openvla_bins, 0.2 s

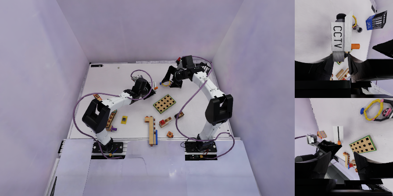R 138 -103 935, -59 6 80, 76 36 54, 81. L 33 -32 993, 46 -21 86, 75 -41 -51, 43. Camera 953, -2 -51 -86

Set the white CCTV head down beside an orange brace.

120 129 133 127 126 127 254 129 130 127 128 129 129 0
